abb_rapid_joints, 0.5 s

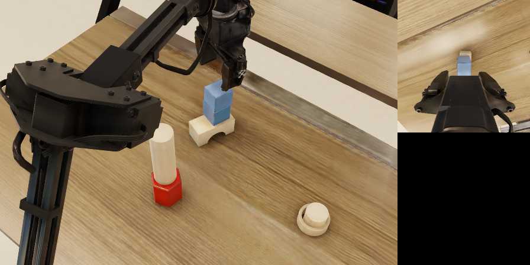R joints 13 33 -30 2 84 32, 425 99 129, 2 0 -100, -35 -94 -1, 49. Camera 33 -175 585, 49 39 -78, 62 -79 0
MoveAbsJ [12.6,33.1,-29.9,1.6,84.2,32.0], vmax, fine, tool0;
g_MoveTo 48.7;

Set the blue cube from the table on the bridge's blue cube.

MoveAbsJ [12.6,33.0,-30.1,1.4,84.5,32.0], vmax, fine, tool0;
g_MoveTo 50.2;
